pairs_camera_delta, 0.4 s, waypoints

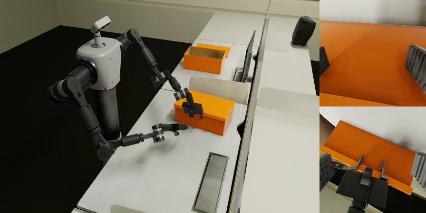R 151 149 1954, 60 8 79, -80 11 59, 80. L 270 77 2124, 29 63 72, -87 -14 47, 80. Camera 1380, 0 -83 -56

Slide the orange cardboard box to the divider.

R: position x=+0 y=+0 z=+0 grip=-1 | L: position x=+14 y=-10 z=+16 rotation rx=+0.1 ry=-0.4 rz=+0.6 grip=-1
